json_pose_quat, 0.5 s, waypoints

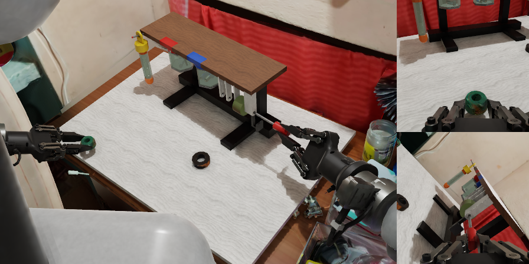R 456 -223 159, 79 59 -16, 46 -40 79, 15. L 508 216 63, 44 -77 -47, -87 -50 0, 33. Camera -123 -199 736, 69 16 -70, 12 -99 -12
{"right": {"position": [0.456, -0.223, 0.159], "rotation": [0.091, 0.538, 0.539, 0.642], "gripper": 0.015}, "left": {"position": [0.508, 0.216, 0.063], "rotation": [0.259, 0.741, -0.430, 0.446], "gripper": 0.033}}

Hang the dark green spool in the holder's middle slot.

{"right": {"rotation": [0.092, 0.537, 0.539, 0.642], "gripper": 0.000}, "left": {"position": [0.510, 0.079, 0.118], "rotation": [0.470, 0.728, -0.253, 0.430], "gripper": 0.026}}
